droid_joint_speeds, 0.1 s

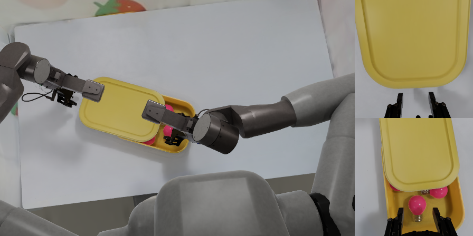R joints 63 36 -93 -130 112 46 -62, 259 19 95, 24 36 -90, 82 -57 0, 51. L joints -101 52 127 -86 -16 -4 -62, 423 283 63, -7 -13 -99, -88 48 0, 46. Camera 110 32 1080, 18 -4 -98, -20 -98 0

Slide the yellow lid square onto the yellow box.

[0.12, 0.26, 0.07, -0.03, -0.04, 0.32, 0.40, 0.25, -0.02, 0.01, 0.00, -0.11, 0.00, 0.10, 0.03, 0.36]
